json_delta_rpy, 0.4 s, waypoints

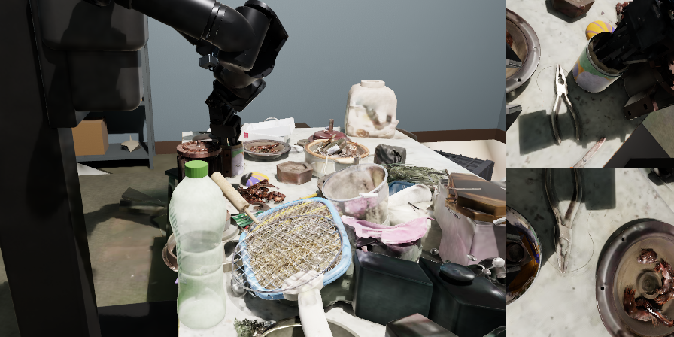R 284 162 68, 17 36 -92, 85 -52 -5, 21. L 303 342 152, 0 -59 -81, -77 52 -37, 34. Camera 133 -1102 476, 16 92 -34, 99 -17 1

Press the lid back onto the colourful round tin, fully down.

{"right": {"position": {"x": 0.0, "y": -0.3, "z": -1.0}, "rotation": {"roll": 0.0, "pitch": 0.0, "yaw": 0.1}, "grip": 0.32}, "left": {"position": {"x": -0.2, "y": 0.1, "z": 0.0}, "rotation": {"roll": 0.1, "pitch": 0.0, "yaw": 0.0}, "grip": 0.31}}
